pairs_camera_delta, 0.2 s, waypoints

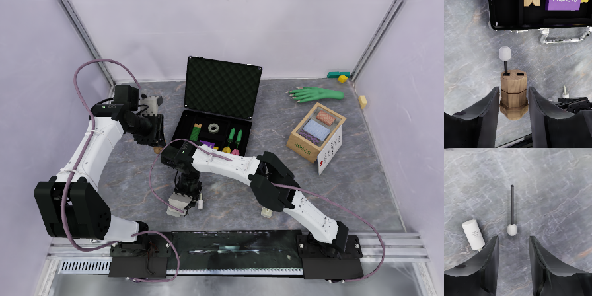R -120 182 848, -21 84 50, -96 -26 4, 32. L -214 -18 823, 32 11 94, 94 9 -33, 30. Camera 859, -3 -49 -87

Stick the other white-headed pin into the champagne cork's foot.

R: position x=+0 y=+9 z=+11 rotation rx=+0.1 ry=+0.1 rz=+0.2 grip=+1 | L: position x=+0 y=-1 z=+0 rotation rx=+0.1 ry=+0.3 rz=+0.4 grip=-30
